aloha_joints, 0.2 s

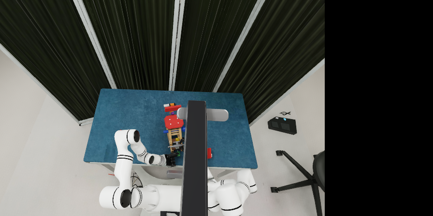R joints 22 -106 1 -88 -88 77 -13, 335 -64 109, 18 76 -63, 86 19 48, 15, tips -9 83 130, -8 122 137, -15 90 84, -33 89 79, -52 94 76. L joints -89 -95 8 -102 19 23 241, 285 -55 63, 44 -90 -2, -4 0 -100, 19, tips -7 71 134, -5 115 140, 5 84 86, 23 85 82, 42 91 79. Camera -11 51 1268, 48 1 -88, 4 -100 1
[-1.559, -1.661, 0.133, -1.777, 0.337, 0.408, 4.212, 0.18, -0.007, 0.071, 0.134, -0.005, 0.115, 0.140, 0.005, 0.084, 0.086, 0.023, 0.085, 0.082, 0.042, 0.091, 0.079, 0.379, -1.847, 0.011, -1.530, -1.540, 1.343, -0.219, 0.14, -0.009, 0.083, 0.130, -0.008, 0.122, 0.137, -0.015, 0.090, 0.084, -0.033, 0.089, 0.079, -0.052, 0.094, 0.076]

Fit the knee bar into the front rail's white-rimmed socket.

[-1.544, -1.652, 0.127, -1.758, 0.351, 0.381, 4.211, 0.00, -0.007, 0.071, 0.134, -0.005, 0.114, 0.140, 0.006, 0.084, 0.087, 0.023, 0.085, 0.082, 0.042, 0.091, 0.079, 0.379, -1.847, 0.011, -1.530, -1.540, 1.344, -0.218, 0.00, -0.009, 0.082, 0.130, -0.008, 0.122, 0.137, -0.015, 0.090, 0.084, -0.033, 0.089, 0.079, -0.052, 0.094, 0.076]
